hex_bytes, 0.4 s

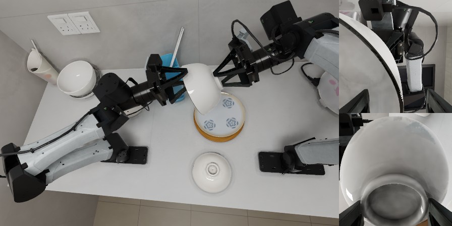R 75 445 295, -92 35 -17, 34 94 6, 64. L -26 404 275, 97 -13 21, -13 -99 0, 55. Camera 727, -15 90 40, 99 16 0

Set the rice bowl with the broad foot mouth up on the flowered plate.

7FE8037F7800800800C1E8017F78018008008006D8
